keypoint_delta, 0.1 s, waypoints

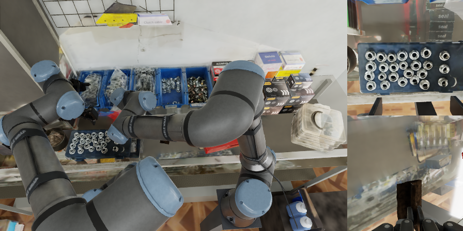R -69 919 490, 52 85 -10, 84 -53 -15, 9. L -382 746 442, 0 100 0, 100 0 3, 87. Camera 964, -1 84 54, 100 1 0

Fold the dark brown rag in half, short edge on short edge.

R493506500507496499493505501 L500500500504500500495499499
